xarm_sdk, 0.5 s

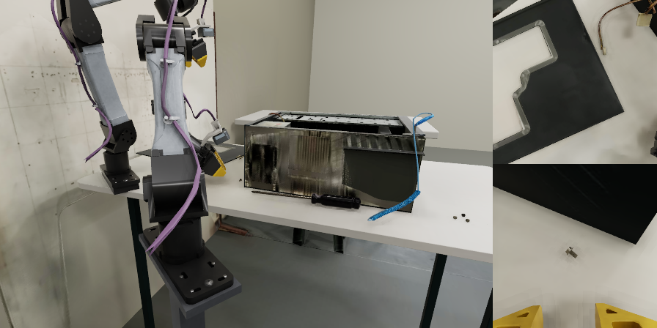R 239 61 35, 67 -39 -63, -50 -87 0, 24. L 272 272 326, 47 0 -88, -2 -100 -1, 93. Camera -134 -599 289, 54 78 -30, 82 -57 0
right.set_servo_cartesian([238.9, 61.3, 35.0, 179.8, -50.7, -29.6])
right.set_gripper_position(215)
left.set_servo_cartesian([271.9, 272.3, 325.5, -179.3, -28.1, -1.4])
left.set_gripper_position(850)

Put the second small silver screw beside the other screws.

right.set_servo_cartesian([255.0, 54.1, 43.7, 178.6, -57.7, -32.8])
right.set_gripper_position(222)
left.set_servo_cartesian([271.8, 272.2, 325.7, -179.3, -28.2, -1.5])
